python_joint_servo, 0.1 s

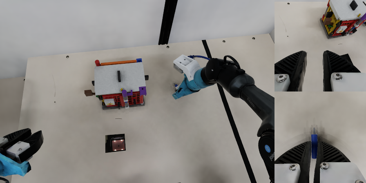R joints 1 108 -69 17 41 -42, 413 -229 23, 26 19 -95, 53 -85 -3, 9. L joints 25 52 -39 -50 62 58, 253 231 199, 65 -44 -62, -36 -90 26, 23. Camera 119 -21 686, 41 -5 -91, -13 -99 0
right.servo_j([0.014, 1.893, -1.213, 0.304, 0.711, -0.726])
right.gripper.move(0.009)
left.servo_j([0.439, 0.910, -0.676, -0.875, 1.076, 1.013])
left.gripper.move(0.023)

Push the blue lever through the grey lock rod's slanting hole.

right.servo_j([0.079, 1.736, -1.156, 0.336, 0.769, -0.600])
right.gripper.move(0.000)
